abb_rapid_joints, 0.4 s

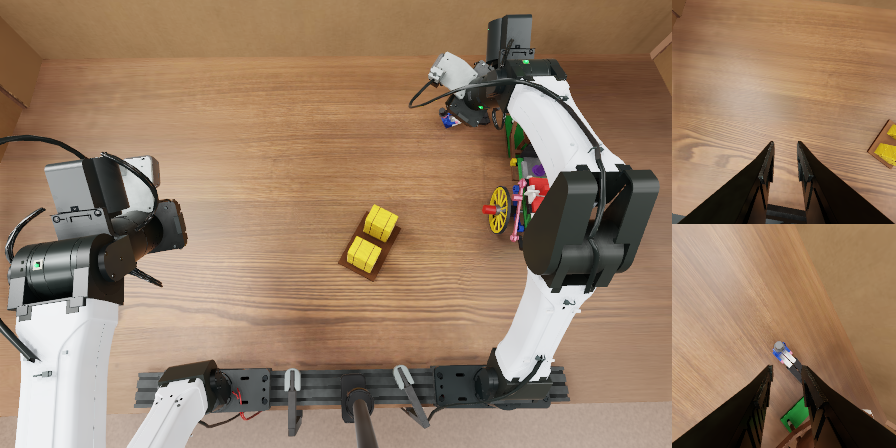R joints 1 125 105 -39 -8 -56, 546 -225 133, 51 13 -85, 75 -55 36, 32. L joints 7 62 62 -59 -1 0, 264 291 233, 52 8 -85, 15 -99 0, 25. Camera 59 26 791, 32 0 -95, -2 -100 0
T_ROB_R: MoveAbsJ [1.2,125.0,105.4,-39.4,-7.7,-55.8], vmax, fine, tool0;
T_ROB_R: g_MoveTo 32.0;
T_ROB_L: MoveAbsJ [7.3,62.0,62.0,-58.6,-0.6,-0.2], vmax, fine, tool0;
T_ROB_L: g_MoveTo 25.3;

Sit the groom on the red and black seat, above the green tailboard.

T_ROB_R: MoveAbsJ [1.3,129.5,106.1,-37.5,-9.3,-55.3], vmax, fine, tool0;
T_ROB_L: g_MoveTo 25.4;
